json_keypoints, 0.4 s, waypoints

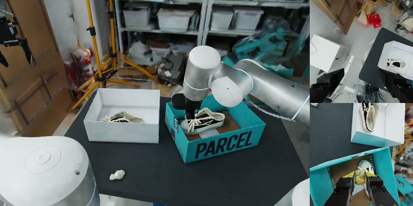R 774 -14 197, 30 7 -95, 93 20 31, 20. L 714 721 425, 1 -3 -100, 46 -89 3, 84. Camera 64 5 830, 77 15 -63, 19 -98 0
{"right": {"points": [738.2, -21.9, 311.2, 755.7, -17.9, 190.9, 793.3, -9.6, 203.4]}, "left": {"points": [712.2, 724.4, 544.5, 737.4, 674.8, 426.1, 689.8, 767.7, 423.1]}}

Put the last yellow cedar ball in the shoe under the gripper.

{"right": {"points": [920.1, -133.7, 261.5, 897.2, -118.5, 143.5, 928.4, -106.8, 143.6]}, "left": {"points": [712.1, 724.3, 544.5, 737.3, 674.8, 426.0, 689.7, 767.7, 423.0]}}
